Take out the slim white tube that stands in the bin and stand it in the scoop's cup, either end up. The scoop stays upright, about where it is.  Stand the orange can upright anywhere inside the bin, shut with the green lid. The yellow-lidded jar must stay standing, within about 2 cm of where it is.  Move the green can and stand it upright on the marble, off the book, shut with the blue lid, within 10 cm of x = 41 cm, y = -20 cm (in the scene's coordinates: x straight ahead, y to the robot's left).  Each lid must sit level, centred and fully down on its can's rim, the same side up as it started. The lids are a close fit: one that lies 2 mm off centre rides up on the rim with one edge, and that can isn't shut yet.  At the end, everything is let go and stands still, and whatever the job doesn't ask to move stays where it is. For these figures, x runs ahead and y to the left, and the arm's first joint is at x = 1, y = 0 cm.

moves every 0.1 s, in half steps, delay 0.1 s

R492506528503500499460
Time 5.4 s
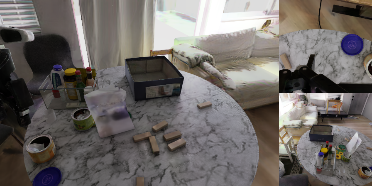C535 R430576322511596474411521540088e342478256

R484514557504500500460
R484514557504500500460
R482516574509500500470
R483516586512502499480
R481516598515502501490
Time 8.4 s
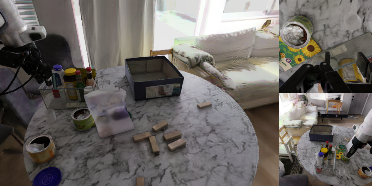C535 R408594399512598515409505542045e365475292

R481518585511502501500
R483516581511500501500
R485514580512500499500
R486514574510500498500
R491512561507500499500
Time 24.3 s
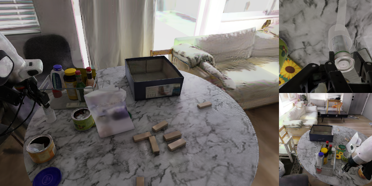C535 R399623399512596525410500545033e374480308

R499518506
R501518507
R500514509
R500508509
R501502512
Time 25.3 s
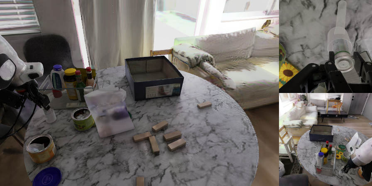C535 R398626400512596525410500544033e375482310

hold
hold
hold
hold
hold
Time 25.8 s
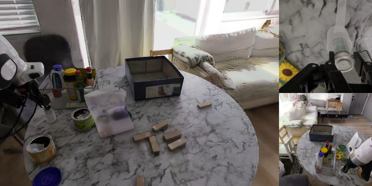C535 R398626401512596525410500544033e375482311

hold
R501498498498500499522
R501498498498500499522
R501498498498500499522
R499498497500500500515
R499498497500500500506
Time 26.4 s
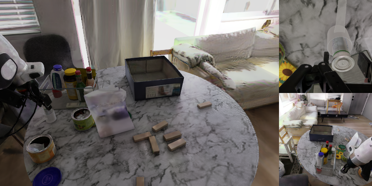C535 R398626401512596525410500545052e375482311

hold
hold
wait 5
R499476497500500500473
R499452497500500500473
R502416492500500500476
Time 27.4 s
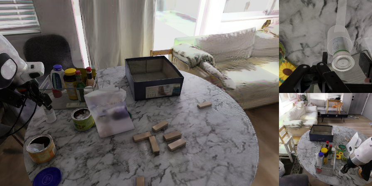C535 R398625401512596524411500545047e374481310

R504388484500498500486
R518408453495492502500
R528438424490488502500
R536470404487484502500
R528490424492486503500
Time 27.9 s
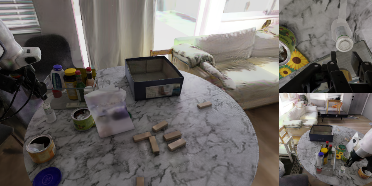C535 R402610395511597520410501543028e367476297

R530504425491486504500
R531512424490486506500
R537516416487484507500
R533512432491486504500
R536512431491486504500
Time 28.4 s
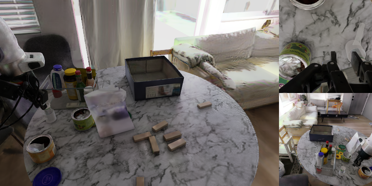C535 R407612382507599514407501536028e365475291

R535512428491484504500
R539516417490484506500
R532510433493486505500
R532512433493486505500
R531512437493486505500
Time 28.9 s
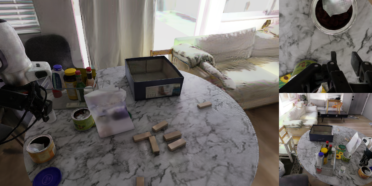C535 R413615369504600506404502529028e366474289

R531514437493486505500
R530512441493488505500
R524508454494490503500
R521508464497492501500
R519510472498492499500
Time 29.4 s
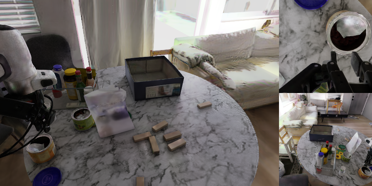C535 R417618358500600501403500524028e367474287

R518510473500492500500
R519512476500494500500
R520512479
R521512482
R520514483
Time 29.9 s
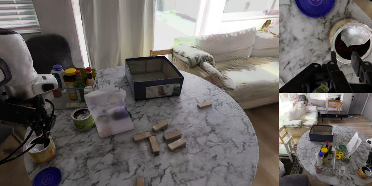C535 R418620354499600499403499522028e367474287

R521512486502494496500
R518510491504494497500
R518508496504494497500
R516508499504496497500
R518506500504496497500
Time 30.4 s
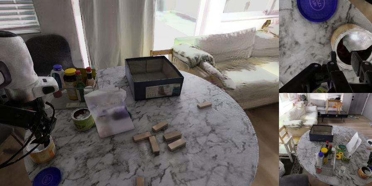C535 R419621352499600498402499522028e368474287

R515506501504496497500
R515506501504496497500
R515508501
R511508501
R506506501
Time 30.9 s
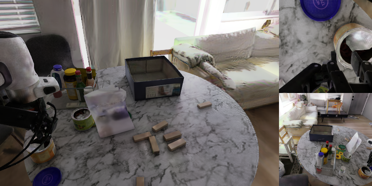C535 R420621352500600499402500520028e368474287

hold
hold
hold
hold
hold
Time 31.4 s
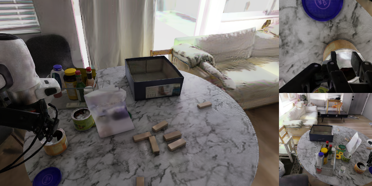C535 R421622352500600500402500520028e369475288

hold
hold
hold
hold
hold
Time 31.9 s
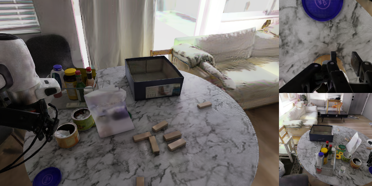C535 R421622352500600500402500520028e369475288

R513478514500502500500
R525458526500504500500
R542430540500508500500
R554408548499512502500
R563394553496514503500
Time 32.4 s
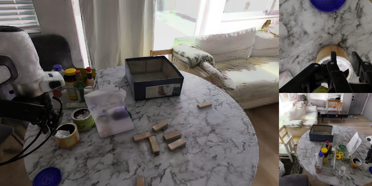C535 R425616357501600501402501520028e369475288

R566388555496516503500
R557440550496514503500
R549496544496512503500
R529552526495510504500
R513580514493508505500
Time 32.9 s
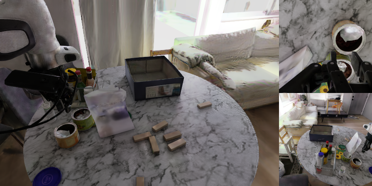C535 R437602367502600502403501526028e370475288

R507584508495506504500
R504572509498506504500
R503552508
R503540508
R503530506
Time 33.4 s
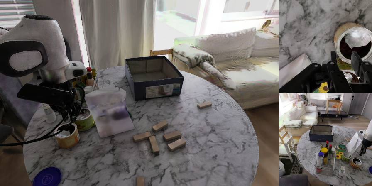C535 R438615367500600500404500527028e377477297

R502526505
R502526505
R500526504
R500526504
R500524504
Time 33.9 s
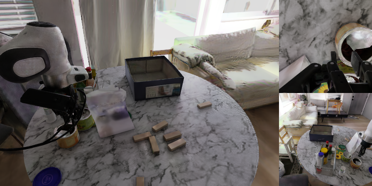C535 R439619367500600500404500527028e378479299

R500518504
R498514504
R498508504
R498506504
R498506504
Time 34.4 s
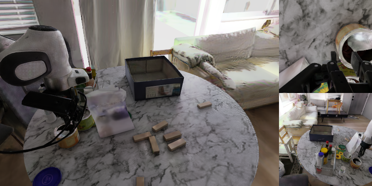C535 R439621367500600500404500528028e380479301

R498506504
R498506504
R498504504
R500502504
hold
hold
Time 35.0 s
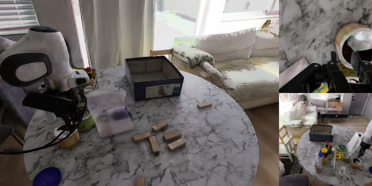C535 R439621368500600500404500528028e380479301

hold
hold
hold
hold
hold
hold
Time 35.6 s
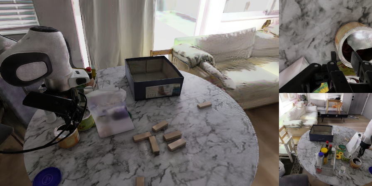C535 R439622368500600500404500529028e380480302

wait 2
R500518500
R500532500
R501532503
R501536503
R501534503
R501530503
R501522503
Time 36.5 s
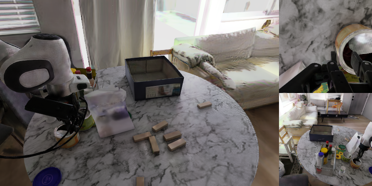C535 R438627368499600500404500529028e382481305

R502518501
R502516501
R500518500
R500520500
R500518500
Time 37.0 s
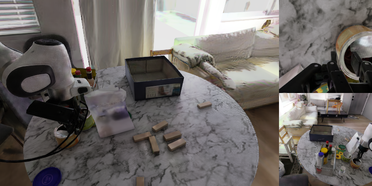C535 R438630368499600500404500529028e384483307

R500512500
R500506500
hold
hold
hold
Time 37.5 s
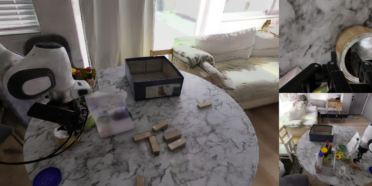C535 R438632368499600500404500529028e385483308

hold
hold
hold
R499502497500498500472
R499502497500498500472
R499500497500498500474
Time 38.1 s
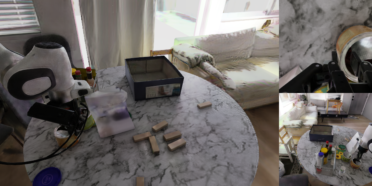C535 R438632368500600500404500529016e385483308

R499500497500498500484
R499500497500500500491
R499500497500500500491
R499500497500500500491
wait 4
R499476497
R499452497
R499412497
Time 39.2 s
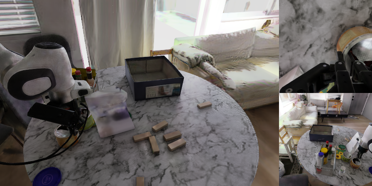C535 R438632368500600500404500529009e384483307

R497374496
R496344495
R494330495
R485334512
R475346530496498498491
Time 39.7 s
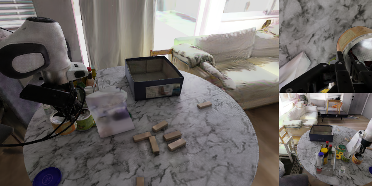C535 R438613369499600502404499529009e377478297

R465384554
R457420570494498499491
R455446578494498499491
R458462582494498499491
R461466583494498499491
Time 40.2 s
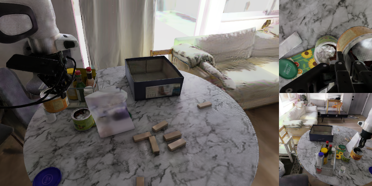C535 R431595380500600503403499525009e369475291

R465468585491498500491
R466470588491500500491
R466470591492500498491
R468470592492500498491
R467470589492498498491
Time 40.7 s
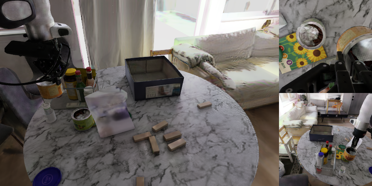C535 R422590395499600503402498521009e370476296

R469468590492498498491
R469468590493500496491
R469470590491500495491
R468470592491500495491
R468472592491500495491
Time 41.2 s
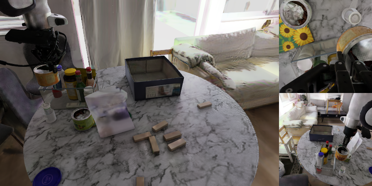C535 R414586410498600503402498518009e372479304

R474496581493502496491
R481516567493502496491
R489530551491504495491
R494530542491504495491
R500520534494504495491
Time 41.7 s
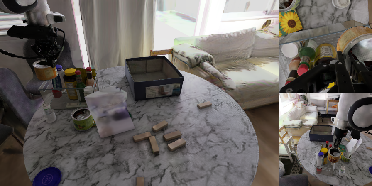C535 R407588422497600502401497516009e375482312

R505514525495504493491
R507512517497504494491
R508510515497504492491
R508512515497504492491
R506512514497504492491
